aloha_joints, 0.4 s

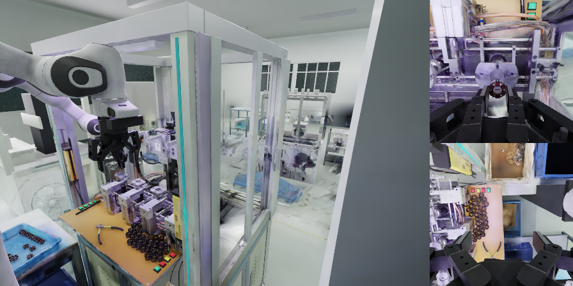R joints -1 -41 -1 -153 1 111 46, 327 -256 651, -1 2 -100, -100 5 1, 85. L joints 21 31 -21 -111 17 142 124, 634 253 426, 5 0 -100, 0 100 0, 24. Camera 7 -815 897, 80 52 -29, 55 -84 0
[0.359, 0.539, -0.368, -1.938, 0.303, 2.475, 2.165, 0.28, -0.019, -0.721, -0.012, -2.673, 0.017, 1.945, 0.795, 1.00]

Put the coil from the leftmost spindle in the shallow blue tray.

[0.380, 0.507, -0.393, -1.963, 0.289, 2.449, 2.168, 0.00, -0.019, -0.721, -0.012, -2.673, 0.017, 1.945, 0.795, 1.00]
